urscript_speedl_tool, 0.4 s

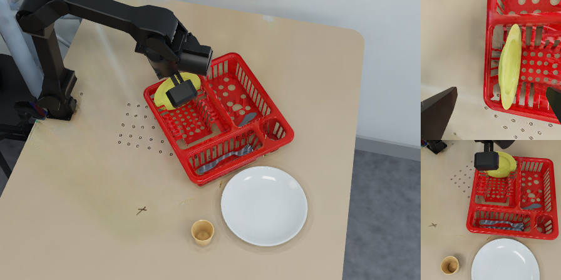R -97 983 749, 2 93 38, 49 32 -81, 86. Camera 1133, 0 86 50, 100 0 0

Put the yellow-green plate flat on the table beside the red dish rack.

speedl(in_tool([0.009, 0.007, 0.028, 0.10, -0.08, 0.02]), a=5)
rq_move(133)
